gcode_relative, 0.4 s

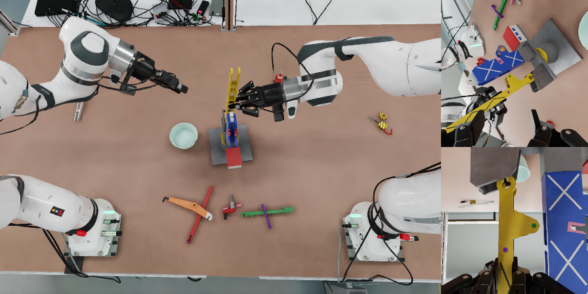R 362 -3 268, -11 97 -22, -99 -12 0, 19. L 373 162 335, -15 -78 -61, 49 47 -73, 62. Camera -124 9 1060, 38 3 -93, 2 -100 -3

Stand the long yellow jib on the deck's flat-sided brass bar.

T1 G91 G1 X0.1 Y0.1 Z-0.6 A-0.1 B-0.3 C-0.2 S0.0
T2 G91 G1 X0.0 Y0.0 Z0.0 A0.0 B0.0 C0.0 S62.1
